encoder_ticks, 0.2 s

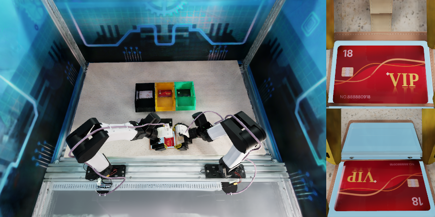R joints 29 95 20 23 -53 -46, 177 -56 18, -6 88 -48, 100 7 0, 90. L joints -50 92 38 -3 22 30, 174 0 24, 4 -62 -79, -100 -5 -1, 89. Camera -166 0 942, 50 1 -86, 0 -100 -1
2377,3132,2278,2309,1450,1529,90,1476,3092,2477,2010,2296,2390,89

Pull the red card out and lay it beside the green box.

2378,3136,2280,2259,1479,1531,90,1480,3089,2470,2009,2299,2393,89
